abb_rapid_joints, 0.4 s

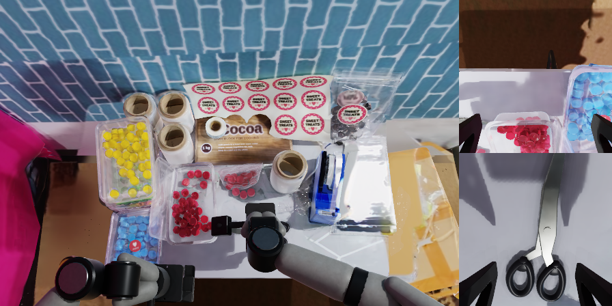R joints -49 23 -72 -96 -15 62 -63, 428 -34 45, 0 -1 -100, 100 1 0, 63. L joints -4 73 -6 -142 -23 -51 -91, 307 166 141, 1 -5 -100, 2 100 -5, 89. Camera 280 5 978, 35 4 -93, 0 -100 -4
T_ROB_R: MoveAbsJ [-49.3,22.7,-71.8,-96.5,-15.1,62.2,-63.3], vmax, fine, tool0;
T_ROB_R: g_MoveTo 62.9;
T_ROB_L: MoveAbsJ [-4.2,72.5,-6.5,-142.1,-23.0,-51.2,-90.7], vmax, fine, tool0;
T_ROB_L: g_MoveTo 89.5;

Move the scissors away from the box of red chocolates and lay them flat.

T_ROB_R: MoveAbsJ [-48.6,21.2,-71.8,-94.8,-15.7,62.1,-63.0], vmax, fine, tool0;
T_ROB_R: g_MoveTo 54.3;
T_ROB_L: MoveAbsJ [-4.2,72.9,-6.0,-141.7,-22.8,-51.7,-90.3], vmax, fine, tool0;
